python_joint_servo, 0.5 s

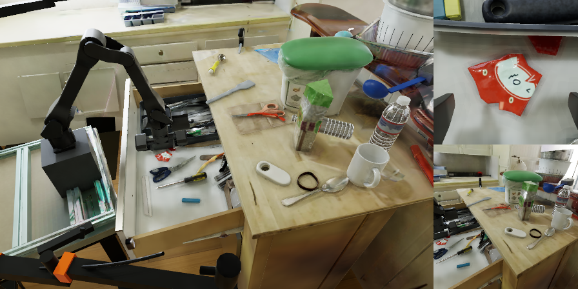R joints -14 128 54 -16 -21 -90, 309 -18 -136, 7 34 -94, 97 -25 -2, 77. Camera 147 -796 587, 34 66 -68, 89 -46 -1
arm.servo_j([-0.253, 2.241, 0.941, -0.286, -0.363, -1.568])
arm.gripper.move(0.077)

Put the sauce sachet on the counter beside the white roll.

arm.servo_j([-0.248, 2.407, 1.073, -0.356, -0.405, -1.825])
arm.gripper.move(0.078)
